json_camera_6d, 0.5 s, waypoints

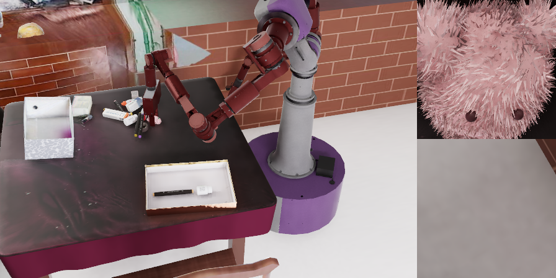R 128 -236 3127, -33 68 65, 29 -59 76, 92. L -241 -88 2291, 0 79 61, 12 -61 79, 59. Base. Head 43 48. Camera 1344, 0 -79 -61
{"right": {"position": [0.128, -0.236, 3.127], "rotation": [-0.899, -0.437, 0.004, 0.289, -0.587, 0.756], "gripper": 0.092}, "left": {"position": [-0.241, -0.088, 2.291], "rotation": [-0.993, -0.069, 0.097, 0.119, -0.607, 0.785], "gripper": 0.059}, "base": [0.000, 0.000, 0.000], "head": [0.748, 0.838]}

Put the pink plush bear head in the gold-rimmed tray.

{"right": {"position": [0.128, -0.236, 3.127], "rotation": [-0.899, -0.437, 0.002, 0.288, -0.588, 0.756], "gripper": 0.092}, "left": {"position": [-0.240, -0.085, 2.292], "rotation": [-0.993, -0.067, 0.097, 0.118, -0.607, 0.786], "gripper": 0.029}, "base": [0.000, 0.000, 0.000], "head": [0.746, 0.837]}
